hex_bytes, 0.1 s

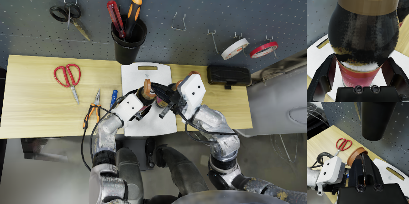R 116 444 140, -71 38 59, 64 0 77, 0. L 122 604 147, 69 33 65, 69 0 -73, 63. Camera 716, 25 95 21, 97 -25 0

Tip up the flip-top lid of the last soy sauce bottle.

7FE7E983180A80C7F7FFF800800800800800800BCA
